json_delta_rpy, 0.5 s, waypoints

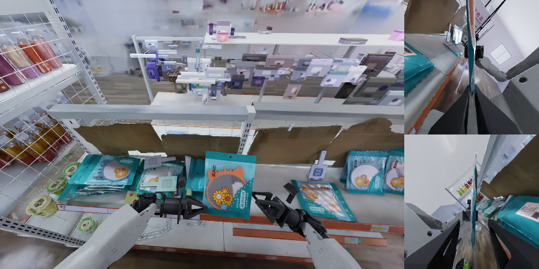R 353 -140 206, 37 88 29, 71 -7 -70, 55. L 331 50 173, -4 -100 -6, -70 -1 71, 10. Base. Camera 155 59 723, 71 0 -70, 0 -100 0

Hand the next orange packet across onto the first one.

{"right": {"position": {"x": 12.2, "y": 29.5, "z": 14.0}, "rotation": {"roll": 0.7, "pitch": -1.0, "yaw": -0.2}, "grip": 0.62}, "left": {"rotation": {"roll": 0.1, "pitch": 0.1, "yaw": 0.1}, "grip": 0.00}}
